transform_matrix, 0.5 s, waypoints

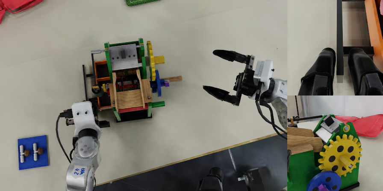R 317 -174 207, 55 83 10, 84 -55 -1, 81. L 369 128 26, 85 -11 -51, -14 -99 -2, 10. Camera 149 32 835, 24 -7 -97, -27 -96 0
right matrix: -0.049 0.836 0.547 0.317 -0.093 -0.549 0.830 -0.174 0.994 -0.011 0.105 0.207; gripper: 0.081
left matrix: 0.502 -0.138 0.854 0.369 -0.089 -0.990 -0.108 0.128 0.860 -0.022 -0.510 0.026; gripper: 0.010

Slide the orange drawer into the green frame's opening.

right matrix: -0.049 0.836 0.547 0.317 -0.095 -0.549 0.830 -0.174 0.994 -0.011 0.106 0.207; gripper: 0.082
left matrix: 0.501 -0.139 0.854 0.368 -0.087 -0.990 -0.110 0.126 0.861 -0.019 -0.508 0.028; gripper: 0.025
